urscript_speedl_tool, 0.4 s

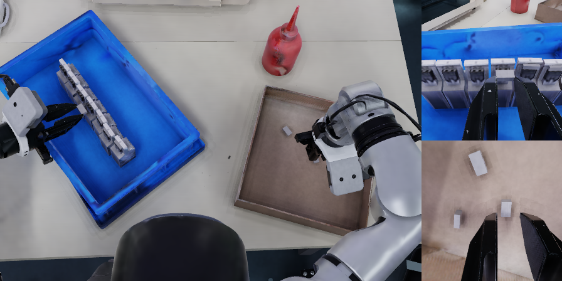R 237 832 284, 0 100 0, -97 0 -24, 20. L -168 774 324, 76 34 54, 58 1 -82, 15. Camera 861, 6 94 34, 100 -6 0

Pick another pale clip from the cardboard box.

speedl(in_tool([0.000, 0.002, 0.007, 0.00, 0.00, 0.00]), a=5) # right
rq_move(192) # right
speedl(in_tool([0.000, -0.001, -0.001, 0.00, 0.00, 0.00]), a=5) # left
rq_move(255) # left
